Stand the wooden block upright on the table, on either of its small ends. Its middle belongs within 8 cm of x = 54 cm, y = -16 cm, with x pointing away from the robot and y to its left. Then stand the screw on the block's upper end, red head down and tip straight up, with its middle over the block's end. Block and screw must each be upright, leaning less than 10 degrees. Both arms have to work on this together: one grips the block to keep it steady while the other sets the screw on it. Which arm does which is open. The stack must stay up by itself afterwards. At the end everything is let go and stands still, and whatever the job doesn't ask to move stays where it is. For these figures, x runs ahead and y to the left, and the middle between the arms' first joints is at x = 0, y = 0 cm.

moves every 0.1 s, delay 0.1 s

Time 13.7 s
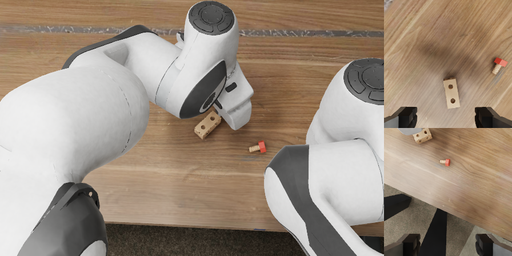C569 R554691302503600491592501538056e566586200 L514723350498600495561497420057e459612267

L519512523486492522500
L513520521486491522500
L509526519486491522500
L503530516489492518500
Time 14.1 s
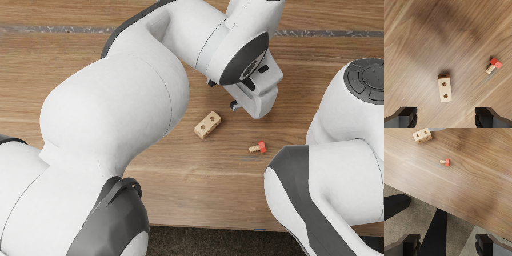C569 R554691302503600491592501538056e566586200 L519724351480595478565496424057e468622272

L499530514492493515500
L495527512495494512500
L493522510497495510500
L492518509498496509500
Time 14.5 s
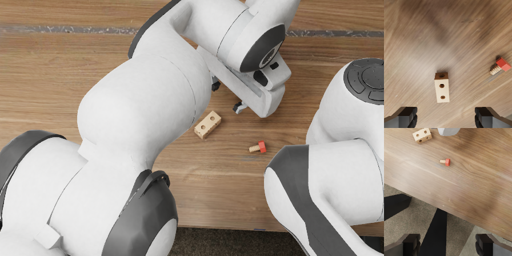C569 R554691302503600491592501538056e566586200 L520730352472590468569495427057e473633277

L493516508499496509500
L493515507499496509500
L493515506499497509500
L494513506500497508500
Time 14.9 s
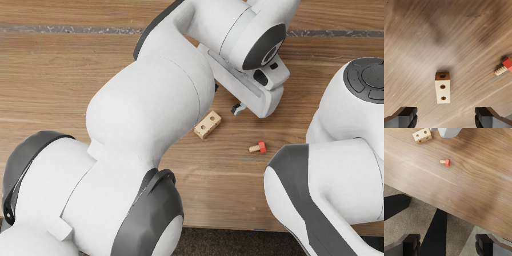C569 R554691303503600491592501538056e566586200 L519733351469588464570495429057e474638279

L494511507501498507500
L494509508502498506500
L494508508503498505500
L494507507503498505500
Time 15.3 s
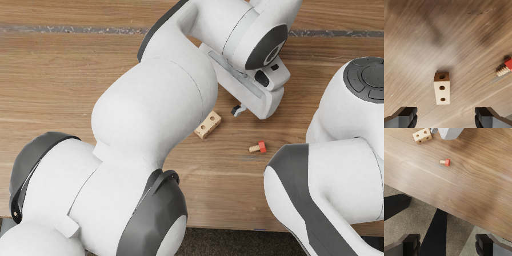C569 R554691303503600491592501538056e566586200 L519733352468587463570496429057e475640279

L493507507502498505500
L495507506502498504500
L497506504501498503500
L499504502
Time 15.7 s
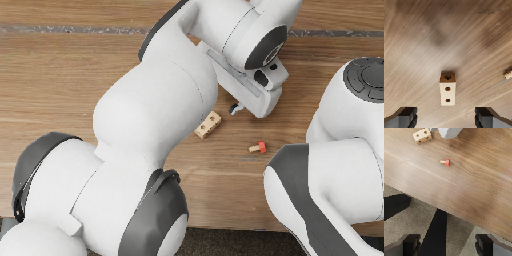C569 R554691303503600491592501538056e566586200 L517735353465586464571500430057e475642280

hold
L501498500
L502497499
L501498499
